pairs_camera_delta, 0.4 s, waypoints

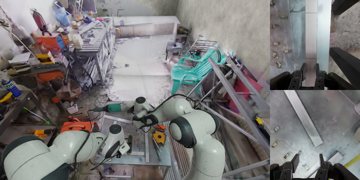R 30 300 1168, -2 65 76, 68 -55 48, 49. L -108 467 992, 1 72 70, -4 70 -72, 26. Camera 1107, -2 -70 -71

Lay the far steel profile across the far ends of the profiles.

R: position x=-34 y=-12 z=+12 rotation rx=-2.3 ry=-8.9 rz=-12.1 grip=+1 | L: position x=+52 y=+20 z=+5 rotation rx=+0.8 ry=-0.4 rz=-1.2 grip=-26
